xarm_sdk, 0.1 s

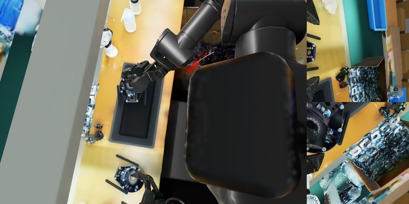R 357 -231 163, 72 4 -69, 57 -61 55, 8. L 272 225 225, 81 -13 -58, -17 -99 -2, 95. Camera 183 26 1014, 3 -19 -98, -99 -14 0
right.set_servo_cartesian([357.4, -230.7, 162.7, 141.4, -27.5, 63.2])
right.set_gripper_position(72)
left.set_servo_cartesian([271.9, 224.9, 225.4, -178.0, -54.8, -11.4])
left.set_gripper_position(850)

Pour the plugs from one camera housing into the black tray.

right.set_servo_cartesian([365.1, -211.1, 168.1, 139.2, -24.4, 74.7])
right.set_gripper_position(0)
